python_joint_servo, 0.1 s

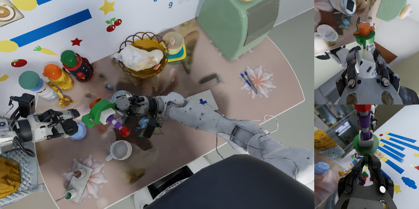R joints -66 -68 51 -78 -111 11 -55, 426 9 265, 31 79 53, 29 -61 74, 8. L joints 12 -38 -34 -88 -43 45 -78, 427 129 370, -9 -78 -62, 28 -62 74, 35. Camera 213 -20 914, 22 -14 -97, -54 -84 0
right.servo_j([-1.156, -1.182, 0.891, -1.364, -1.929, 0.192, -0.962])
right.gripper.move(0.008)
left.servo_j([0.215, -0.671, -0.597, -1.529, -0.755, 0.793, -1.369])
left.gripper.move(0.035)

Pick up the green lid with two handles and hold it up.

right.servo_j([-1.155, -1.181, 0.891, -1.364, -1.928, 0.192, -0.963])
right.gripper.move(0.000)
left.servo_j([0.268, -0.662, -0.614, -1.569, -0.781, 0.796, -1.317])
left.gripper.move(0.034)
